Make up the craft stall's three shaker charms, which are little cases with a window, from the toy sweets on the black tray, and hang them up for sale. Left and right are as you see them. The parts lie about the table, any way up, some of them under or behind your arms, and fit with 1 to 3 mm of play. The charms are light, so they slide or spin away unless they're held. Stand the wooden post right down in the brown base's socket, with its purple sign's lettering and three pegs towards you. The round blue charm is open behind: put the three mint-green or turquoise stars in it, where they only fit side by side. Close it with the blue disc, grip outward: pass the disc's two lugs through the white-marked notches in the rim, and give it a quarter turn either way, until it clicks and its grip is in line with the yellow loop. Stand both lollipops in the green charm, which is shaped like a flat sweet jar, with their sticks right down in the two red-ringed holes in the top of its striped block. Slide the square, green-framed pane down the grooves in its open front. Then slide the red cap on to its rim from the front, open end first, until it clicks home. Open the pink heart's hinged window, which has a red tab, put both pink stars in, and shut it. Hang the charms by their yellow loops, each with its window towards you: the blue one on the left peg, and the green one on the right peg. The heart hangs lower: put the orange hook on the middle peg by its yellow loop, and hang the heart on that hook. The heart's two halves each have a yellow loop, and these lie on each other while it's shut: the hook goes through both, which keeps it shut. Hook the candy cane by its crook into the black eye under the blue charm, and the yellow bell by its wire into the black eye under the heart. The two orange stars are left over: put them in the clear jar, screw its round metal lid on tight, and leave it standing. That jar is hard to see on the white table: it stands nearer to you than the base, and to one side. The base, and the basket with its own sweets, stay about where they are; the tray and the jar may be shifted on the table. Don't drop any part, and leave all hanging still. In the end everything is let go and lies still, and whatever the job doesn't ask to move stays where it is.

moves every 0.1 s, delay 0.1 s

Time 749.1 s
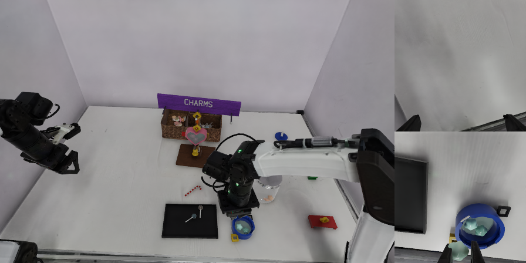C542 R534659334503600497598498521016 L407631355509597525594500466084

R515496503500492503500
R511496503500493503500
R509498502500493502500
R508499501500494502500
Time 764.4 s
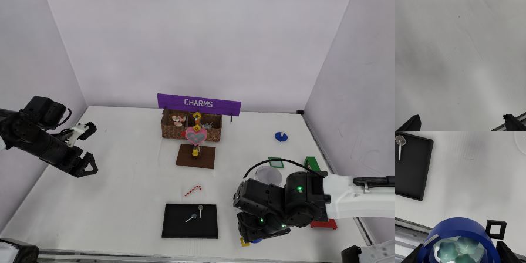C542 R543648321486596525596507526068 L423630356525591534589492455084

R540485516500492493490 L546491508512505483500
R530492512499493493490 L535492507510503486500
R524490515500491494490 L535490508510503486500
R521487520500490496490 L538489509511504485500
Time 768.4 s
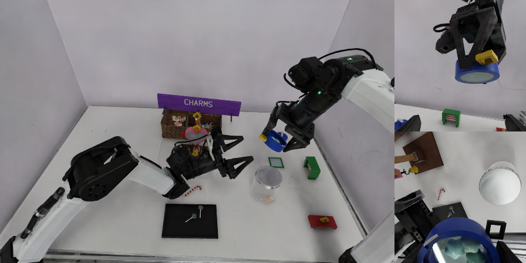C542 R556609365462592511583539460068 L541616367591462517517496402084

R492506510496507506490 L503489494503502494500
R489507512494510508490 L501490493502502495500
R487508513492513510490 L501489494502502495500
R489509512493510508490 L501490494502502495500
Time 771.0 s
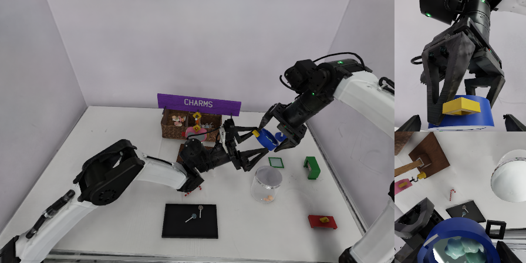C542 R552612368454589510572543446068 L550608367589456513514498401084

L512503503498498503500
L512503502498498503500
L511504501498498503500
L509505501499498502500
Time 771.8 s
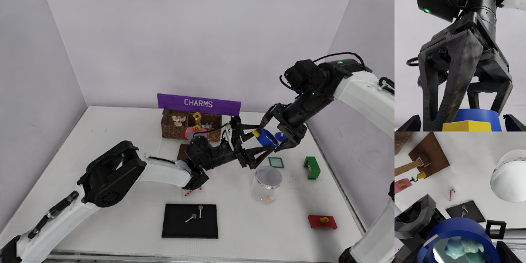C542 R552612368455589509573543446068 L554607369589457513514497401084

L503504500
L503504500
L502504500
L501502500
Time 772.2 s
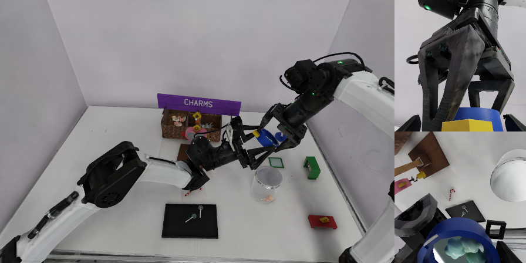C542 R552612368455589509573543446068 L554608368589458515515496401084

hold
hold
hold
hold
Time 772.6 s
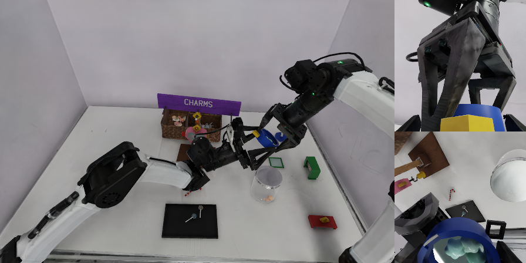C542 R552612368455589509573543446068 L555608369590458515516497401084

L499499500500500500471
L499499500500500500471
L499499499500500500482
L499500502500500500488
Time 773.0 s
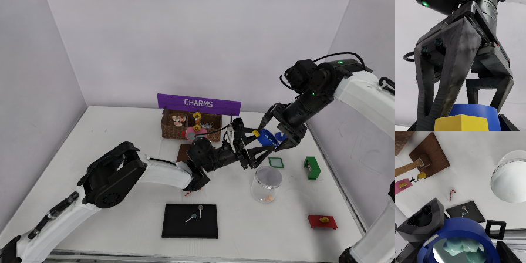C542 R552612369455589510573543447068 L555608368590458515515497401068

L499499502500500500488
L499499501500500500488
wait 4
R500499499500500500517
R500499499500500500517
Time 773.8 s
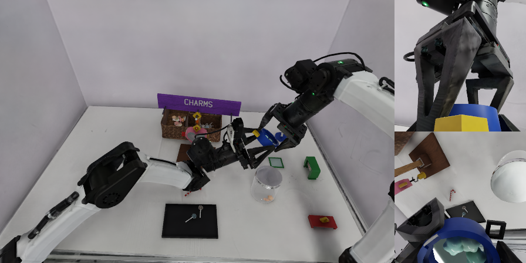C542 R552612368455589510573543447070 L555608368590458515515497401068

R500499499500500500515
hold
R499500502 L499498499
R499500502 L499498499
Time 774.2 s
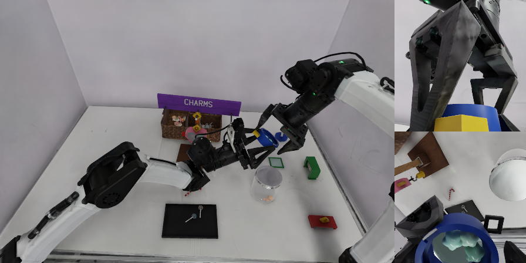C542 R553611368455589509573543446084 L555608368590459515515497401068

R499500502 L499498499
R499500502 L499498499
R499500502 L499498499
R499500502 L499498500
R499500502 L499498499
R499500502 L499498499
R499500502
L499498500
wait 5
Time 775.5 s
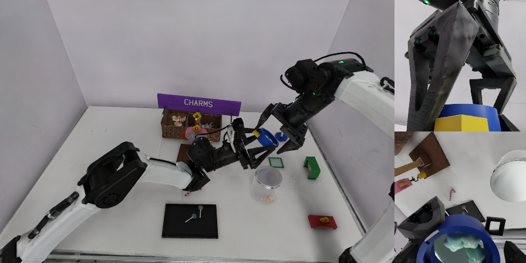C542 R553611368455589510573543447084 L555608368590458515515497401068

hold
R503495499 L497505501
R505491499 L495510502
R506488498 L493513503
R507486498 L493515505
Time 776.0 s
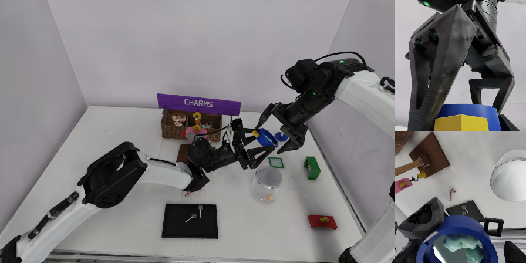C542 R553611368455588510573543447084 L554608368589458515515497401068

R507488497 L493515506
R507490496 L494516506
R507491496 L495518505
R506491497 L495520505498499502490
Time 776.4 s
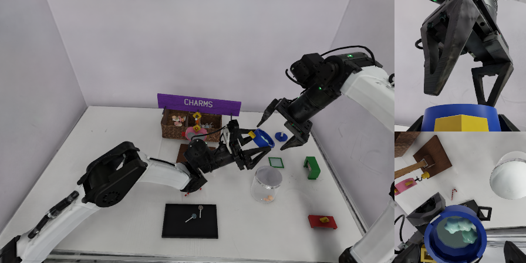C542 R555607368455588512572544447084 L552609369589456515516498401068

R505493497 L497520504
R503496497 L498519504498499502490
R502500498 L499515504
R502501499 L500514504
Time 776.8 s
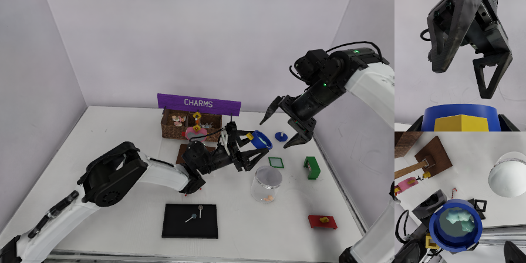C542 R556605368455588512572544447084 L551611368589456515516499401068

R501500500 L500516504498500502490
L501516505498500503490
L501516504498500503490
L501512504498500502490
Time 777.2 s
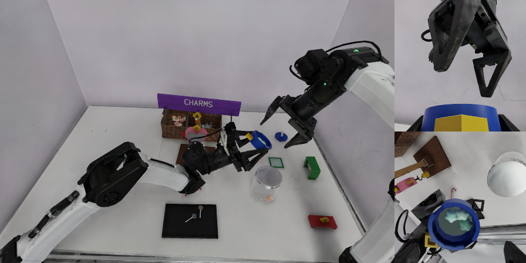C542 R556605368455589511573543447084 L551613369589457515516498401068

L501507502
L501503500
hold
hold
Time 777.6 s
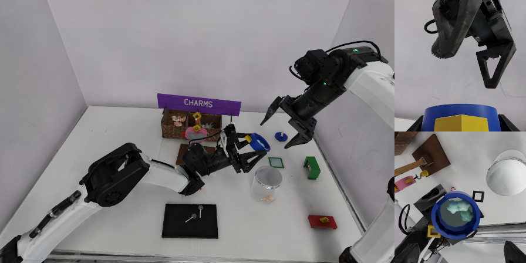C542 R556605367455589510573543447084 L551615370589458516516497401068

hold
R507509511503500497488
R514517522506500494488
R518523529508500492492
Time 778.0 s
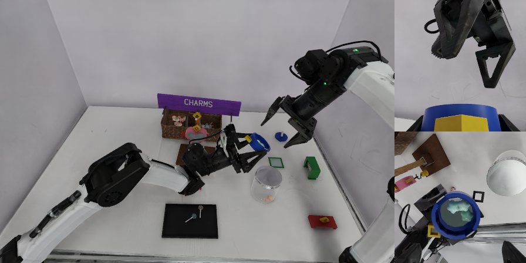C542 R556605368455589510573543447077 L551615370589458516516497401068

R522530535509500490488
R523533536509499488488
R522531536509499488492
R523531537510499487487
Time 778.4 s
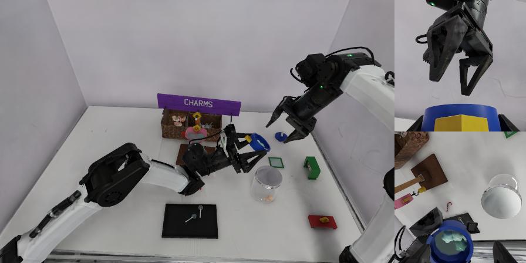C542 R563613378462591517576541450061 L551615370589458516516497401068

R524531538510499487488
R524530536510499487492
R525531538510499486487
R526532538510499486488
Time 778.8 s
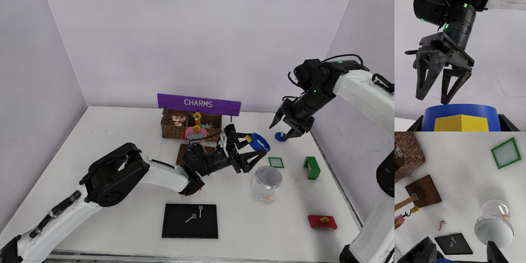C542 R567619386468592522580538453047 L551615370589458516516497401068

R525530537509499486493
R526530537509500486487
R526530538509500485487
R525529536509500486492
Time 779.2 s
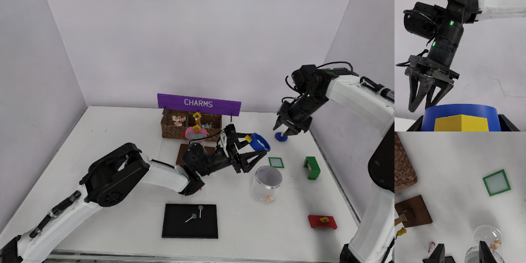C542 R574628398479593529584533457025 L551615370589458516516497401068

R526529537508500485495
R527530537508500485495
R527528536508501485500
R527525538508501485500
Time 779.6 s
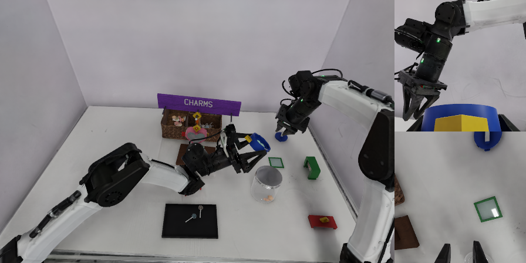C542 R580638407488594532588525459020 L551615370589458516516497401068

R528523539509501484500
R527520539509501485500
R527518541510501484500
R527515542510501485500
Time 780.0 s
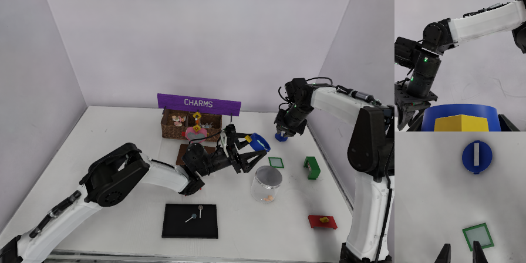C542 R586647415498594535590516460020 L551615370589458516516497401068

R526512541510502485500
R521506531508502488500
R520504526507502489500
R518502523507502489500
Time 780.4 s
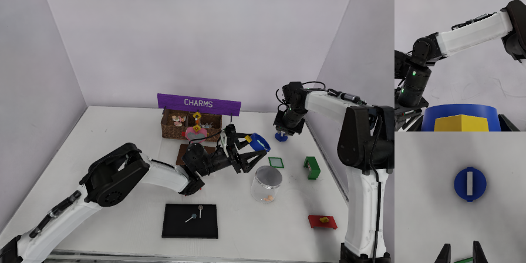C542 R591653423506592538592510461020 L551615370589458516516497401068

R517502524507502490500
R516503521506502490500
R514503518505502492500
R513500516505502492500
